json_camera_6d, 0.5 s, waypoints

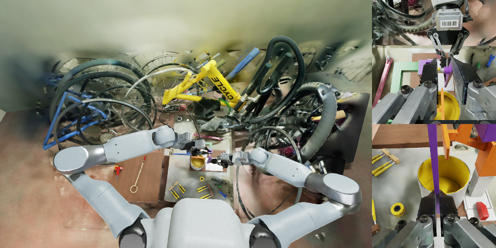R 146 235 1069, -83 20 52, 6 -90 43, 5. L 122 153 941, 74 32 59, -4 90 -44, 17. Camera 1187, -1 -46 -89
{"right": {"position": [0.146, 0.235, 1.069], "rotation": [-0.551, -0.393, -0.736, 0.060, -0.899, 0.435], "gripper": 0.005}, "left": {"position": [0.122, 0.153, 0.941], "rotation": [0.667, -0.299, -0.683, -0.044, 0.898, -0.437], "gripper": 0.017}}

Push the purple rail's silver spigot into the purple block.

{"right": {"position": [0.146, 0.228, 1.073], "rotation": [-0.561, -0.395, -0.728, 0.058, -0.896, 0.441], "gripper": 0.000}, "left": {"position": [0.122, 0.153, 0.940], "rotation": [0.666, -0.286, -0.689, -0.051, 0.904, -0.425], "gripper": 0.017}}
